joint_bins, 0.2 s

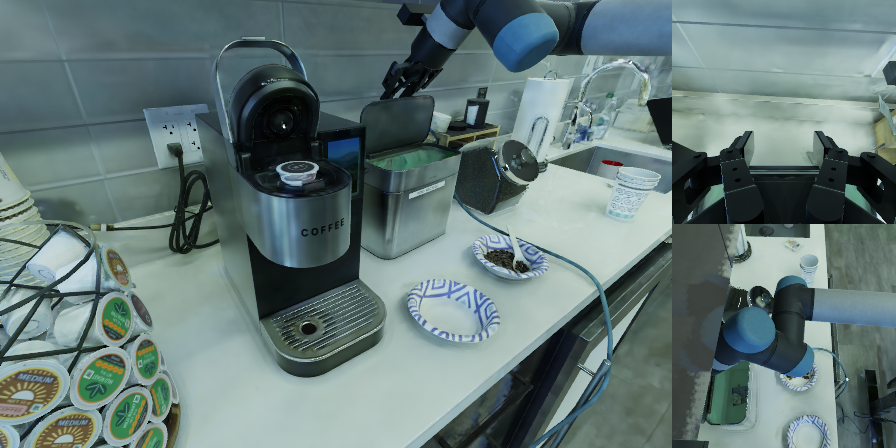R joints -182 -50 51 -131 -85 -6, 904 118 329, 64 6 -77, 9 -100 0, 53. Camera 332 640 435, 73 -47 -49, -54 -84 1

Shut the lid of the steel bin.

127 122 139 123 128 128 159
